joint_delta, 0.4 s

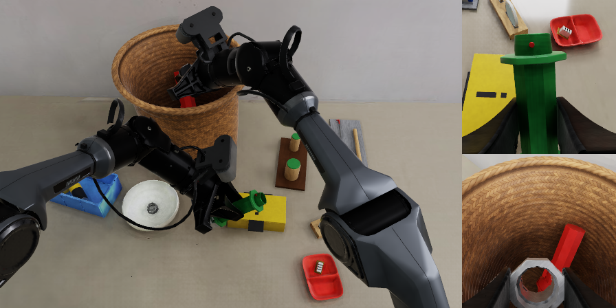R joints 31 141 -142 20 46 -23, 550 60 250, 57 57 -60, 71 -71 0, 37. L joints -25 120 -86 -53 57 96, 347 -30 118, -9 -71 -70, -99 2 11, 26. Camera -15 -27 723, 63 1 -78, 2 -100 0

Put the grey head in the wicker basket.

R500496507504493496517 L503494510501488434474
